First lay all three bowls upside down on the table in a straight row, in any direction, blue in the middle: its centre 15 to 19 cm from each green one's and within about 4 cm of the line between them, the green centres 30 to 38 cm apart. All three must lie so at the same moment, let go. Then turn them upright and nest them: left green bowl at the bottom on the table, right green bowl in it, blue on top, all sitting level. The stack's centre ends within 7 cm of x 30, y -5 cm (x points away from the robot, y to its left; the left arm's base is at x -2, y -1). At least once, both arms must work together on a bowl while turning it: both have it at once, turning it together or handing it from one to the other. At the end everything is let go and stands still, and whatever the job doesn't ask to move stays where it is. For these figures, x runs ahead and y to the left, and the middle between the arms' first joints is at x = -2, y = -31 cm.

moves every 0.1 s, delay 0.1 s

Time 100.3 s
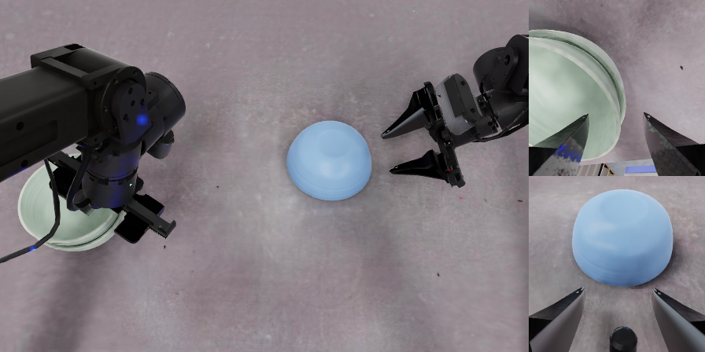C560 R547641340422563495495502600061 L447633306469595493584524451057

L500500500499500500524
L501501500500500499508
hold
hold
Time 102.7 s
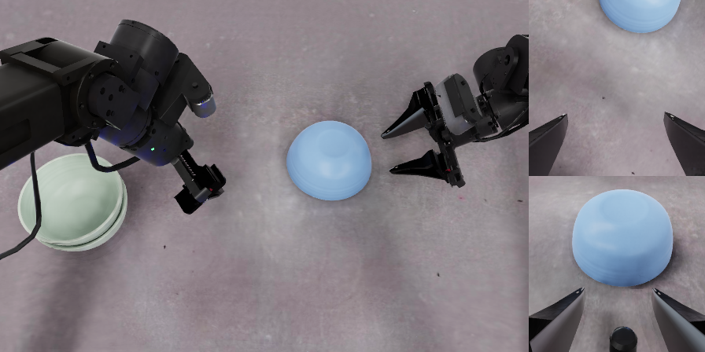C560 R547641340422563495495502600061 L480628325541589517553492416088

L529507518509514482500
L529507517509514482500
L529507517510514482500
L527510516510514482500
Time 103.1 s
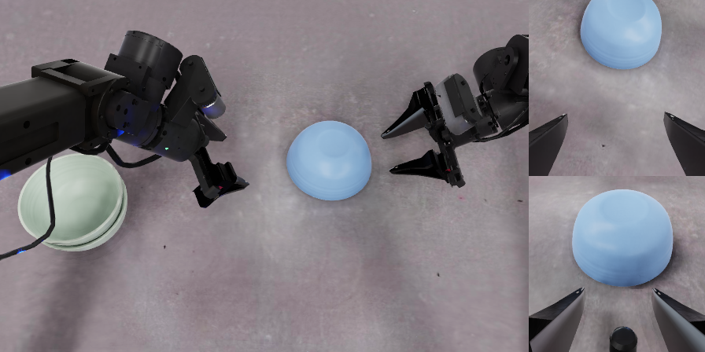C560 R547641340422563495495502600061 L490632330562577516537490408088

L526512515509513481500
L523512513508512483500
L520510510508511485500
L516506509507510487500
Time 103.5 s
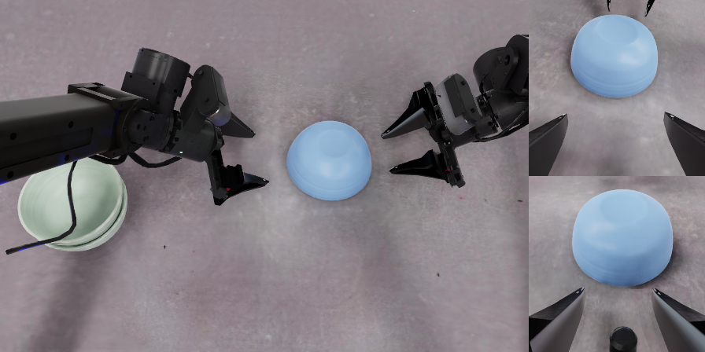C560 R547641340422563495495502600061 L498638335579561511521491403088

L511501506505506491500
L509500505505505493500
L509502505504505493500
L509504504503505494500
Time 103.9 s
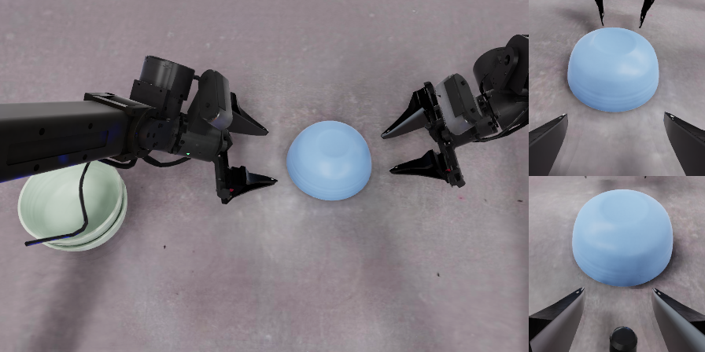C560 R547641340422563495495502600061 L502640337585552508513495401088

L507503504503504494500
L507502504504504494500
L507503504504505494500
L507503503503505494500
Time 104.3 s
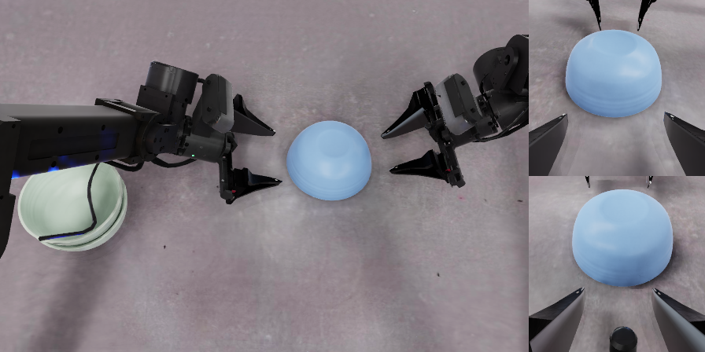C560 R547641340422563495495502600061 L504642338588546506508497400088

L505501502502503496500
L503499501501502498500
L502498501
hold
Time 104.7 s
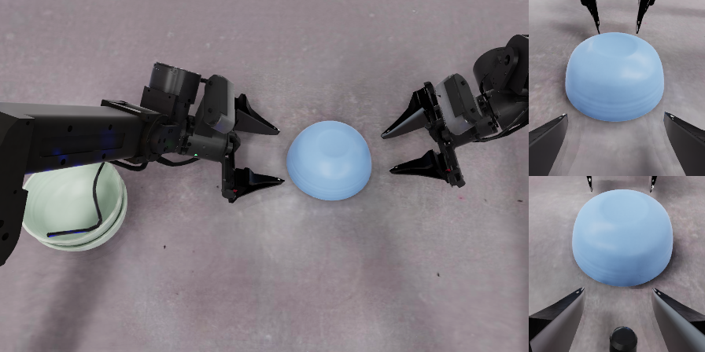C560 R547641340422563495495502600061 L506643339590544504506498400088

L502500499
L501500499
hold
hold
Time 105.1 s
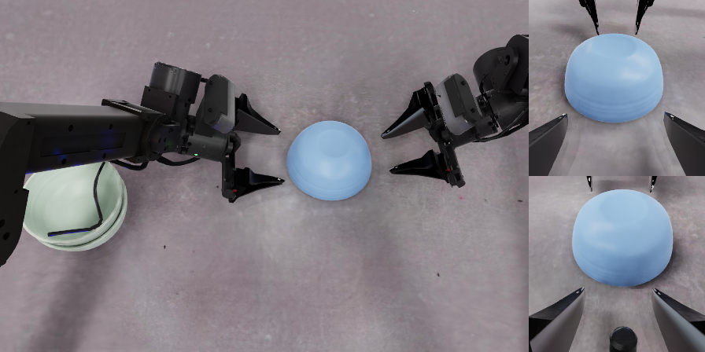C560 R547641340422563495495502600061 L506643339590543503505498400088

hold
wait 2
R498509503 L503510501501500498494
R496518506 L506519503501500497494
R490516504 L508518502
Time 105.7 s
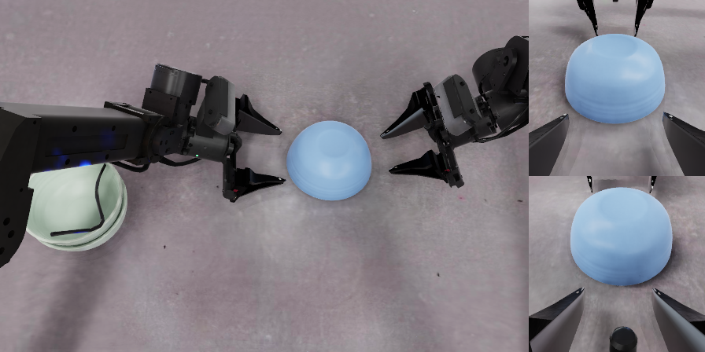C560 R547643341422562495494501600061 L506645340591541504504500400085

R486509501 L510510500
R482502499 L517502501
R480500498 L520502502
R484499499 L515502502
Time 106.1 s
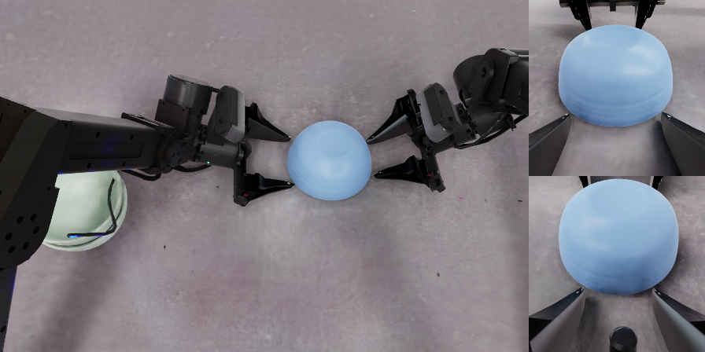C560 R542647341422563495494501600061 L511648340592539503504500400083

R486499498 L511502501
R484499497 L512502499
R482499496 L513502498
R482499495499497503500 L513502498
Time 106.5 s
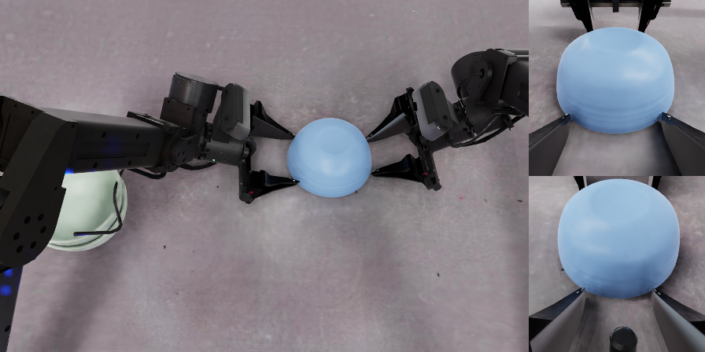C560 R542647342423564497497501600061 L512648341592539504504499400083

R482499495499497503500 L513502497
R482498495500497503500 L513494496
R482498494499497503500 L514487496
R482499494499497503500 L515480496
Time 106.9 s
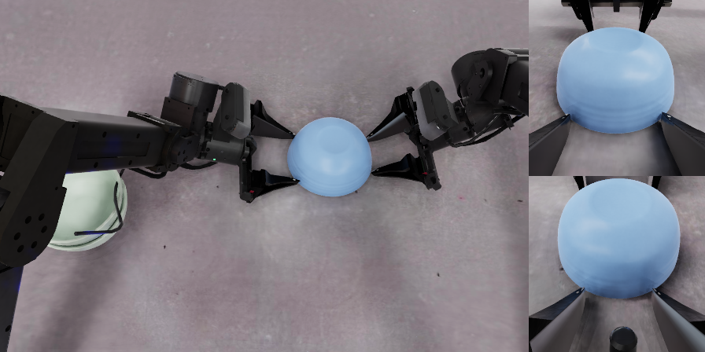C560 R542647342424565497497500600061 L512648341592540504505498400083

R482499494499497503500 L517474497
R483498494499497503500 L519470497502502498500
R483498494499497503500 L520471496502502498500
R484498493498497504500 L521473496503503498500
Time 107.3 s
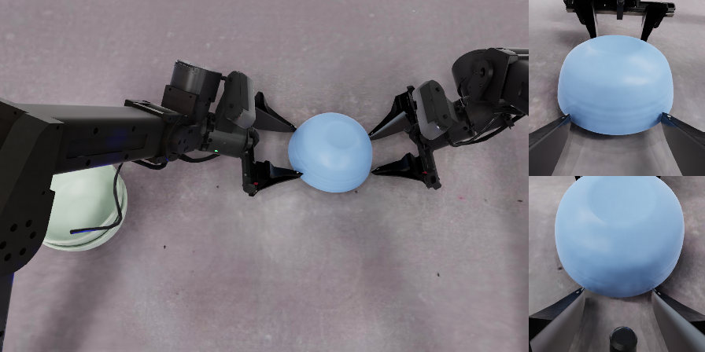C560 R542647343424565498497500600061 L513643342590543505508496400083

R485498493498497504500 L521474495503503498500
R485498492498497504500 L522476495503503498500
R486498492498497504500 L523478495502503498500
R487498492497497505500 L524482494502502499500
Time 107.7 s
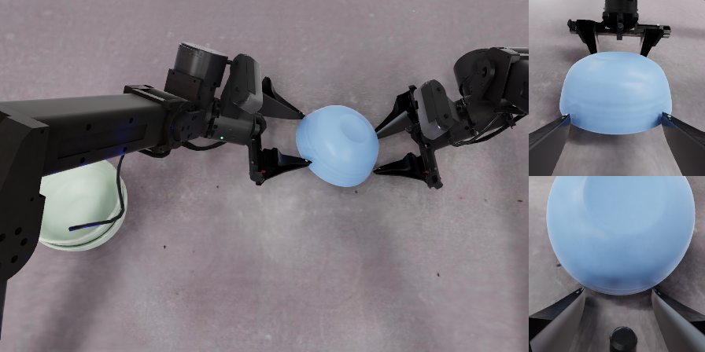C560 R543647343425566499498499600061 L516635342591541505507498400084

R488497492497496505500 L524486494
R490497492498496505500 L524488495
R492497492498497505500 L522491495
R495497493498498505500 L521495496498500503500
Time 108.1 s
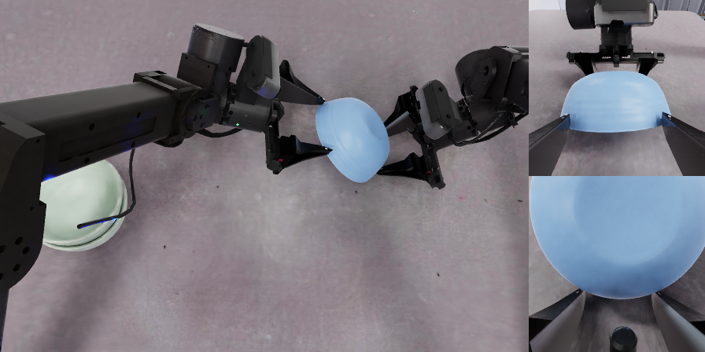C560 R543647343425566498497500600061 L523626342593538504504501400084

R498497494498498504500 L520497497497499503500
R502497496498498504500 L520499498497498503500
R504497497498499503500 L517501500497498503500
R503497498 L514503501497498503500
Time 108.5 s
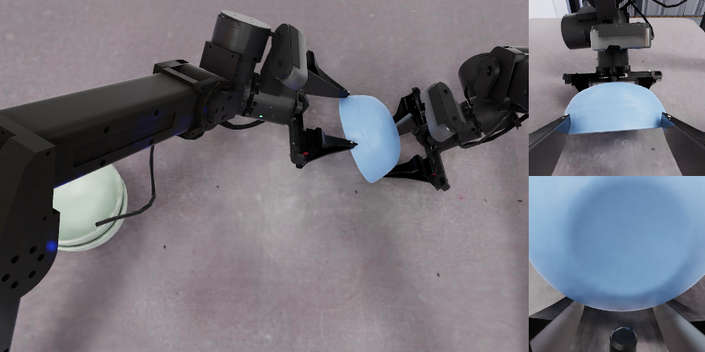C560 R545647342423564496494500600061 L530621341593537503502501400083

R501497498 L511504501498497503500
R499497498 L510504501498497503500
R498497498 L509505501498498503500
R498497499 L508505501498498503500
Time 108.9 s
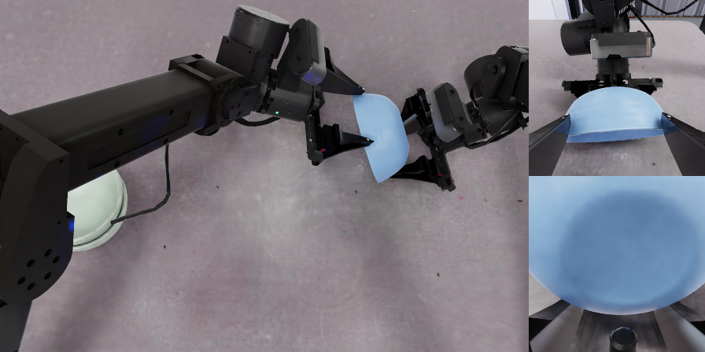C560 R546647342423563495494500600061 L535620341593538502502500400083

R498498499 L507506502498497503500
R498498499 L507506501498497503500
R498497499 L507506501499498503500
R498498499 L504507501499498503500
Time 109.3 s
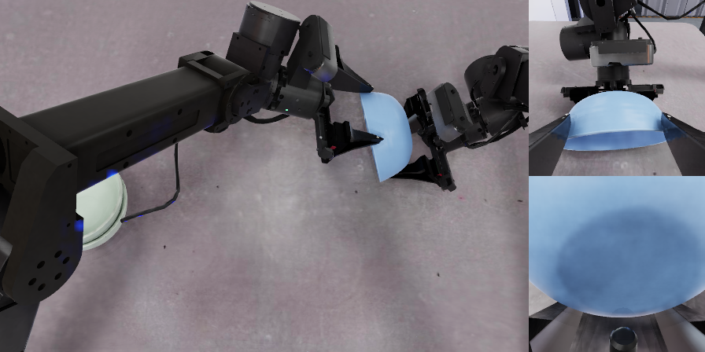C560 R546647342423563495494500600061 L538619341592538502503500400083

R498498499 L501508501499498502500
R498498500 L500508501498498502500
R498498500 L500508501499498502500
R498498500 L500508502499497503500
R498498500 L500508502499497503500
R499498500 L500508501499498502500
R499498500 L499508501499498502500
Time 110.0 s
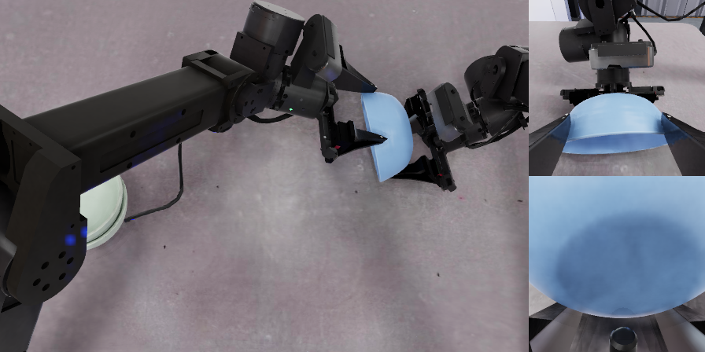C560 R546647341423563495494501600061 L539618341592538502503500400083

R499498500 L499507501499498502500
R499498500 L499507501499498503500
R498498500 L499507501499498503500
R498498500 L499506502
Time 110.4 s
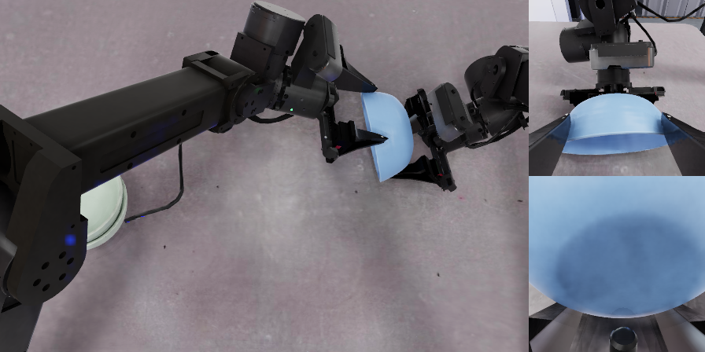C560 R546647341422563495494501600061 L539618341592538503503500400083

R499498500 L498506502
R499498500 L498506501
R499499500 L498506501
R499498500 L498506501
R499498500 L499506501
R499499500 L499506501
L498506501
R501499500500500501528 L508506502
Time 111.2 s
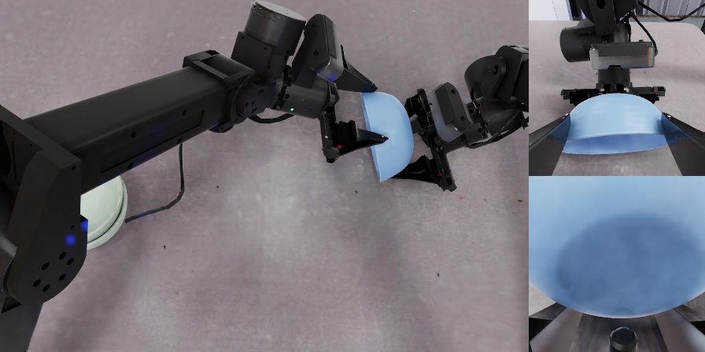C560 R546647341422563495494501600061 L539618341592539503503500400083

R503499500500500501528 L517507503
R506500501501499500516 L521507500
R507500502503499499500 L518506498
R507501501503498499500 L513508500497500501500
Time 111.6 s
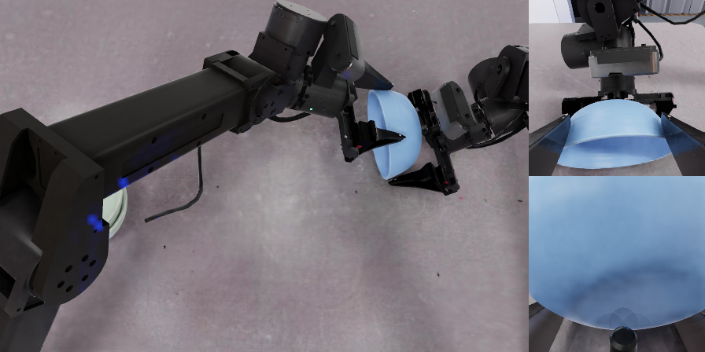C560 R547647341421561494496505600088 L546618342592539505504502400083

R505501502504498498500 L505508500496500501500
R504501501504498498500 L502508501496499501500
R504501501504498498500 L502509502496499502500
R504501501504498498500 L505509502497499502500
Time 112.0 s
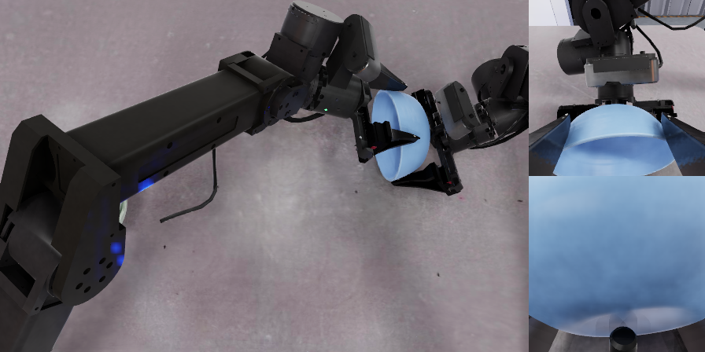C560 R548647341421561494496505600088 L550618342592538504504502400083

R503501501503498498500 L505510501497499502500
R503501500503498498500 L504509502498499502500
R502501500503498498500 L505509501
R501501500502498498500 L503509501
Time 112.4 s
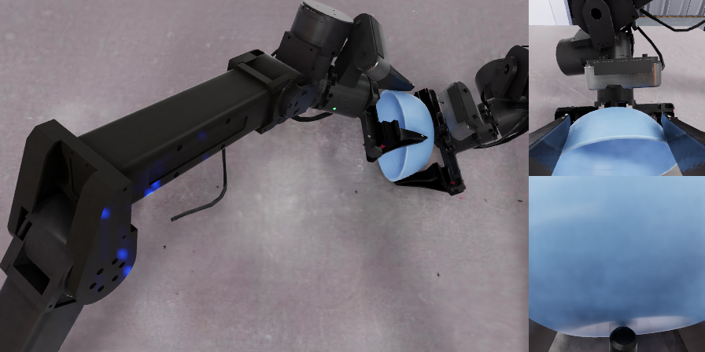C560 R550647341421561495496503600089 L552618342592539503503501400084

L501509501
L499509501
L499509500
L499509500
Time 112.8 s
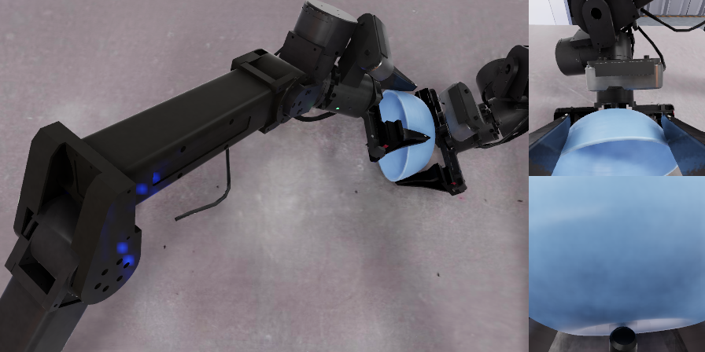C560 R550647341421562495495502600089 L553619342592539503503501400084

L499509501
L499509501
L499509500
L499508500
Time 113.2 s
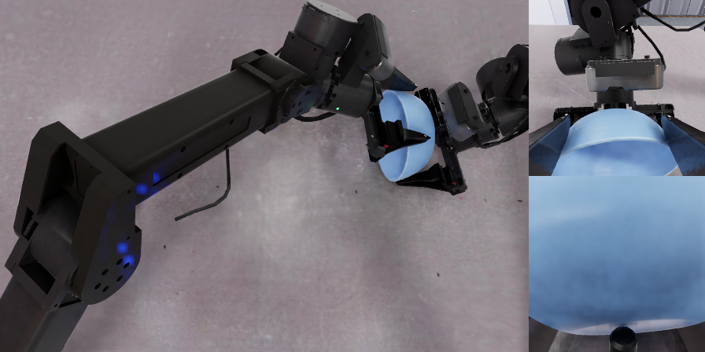C560 R550647341422562495495501600089 L553619342592539503503501400084

L499509501
L499509501
L499509500
L499509500
R502500499 L500506501498499501506
R504500500 L500502501498499501506
R508501500 L501492501
R512501502 L500479502
R512502503 L495473502
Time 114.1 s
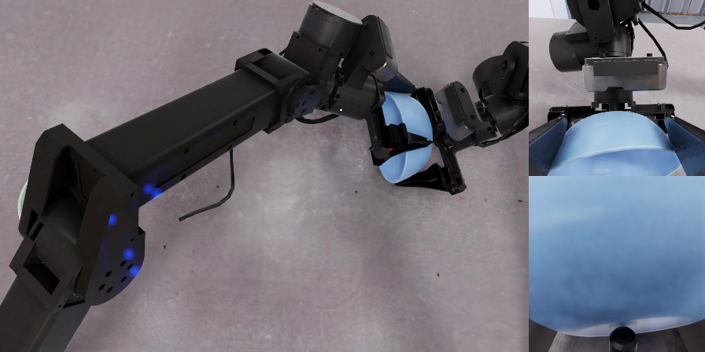C560 R549646341422563493493502600089 L553619341591542503505497400089

R513505504 L490469501502501498500
R514508504 L477471499502502496500
R515510504500503498500 L466472497503503495500
R516511504500503498500 L473474498503504493500
